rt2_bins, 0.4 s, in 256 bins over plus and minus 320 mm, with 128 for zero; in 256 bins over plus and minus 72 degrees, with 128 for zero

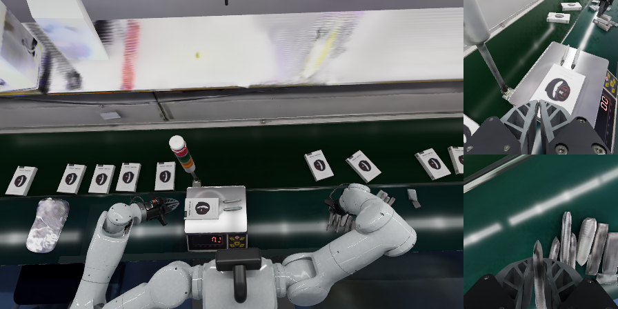R 261 -471 83, 0 0 -100, -44 -90 0, 10. L 293 255 239, 35 -65 -67, -88 -47 0, 0. Camera 50 6 1267, 41 0 -91, -3 -100 -2

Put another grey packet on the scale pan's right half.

0 140 137 133 128 125 139 255 128 128 128 128 128 128 255
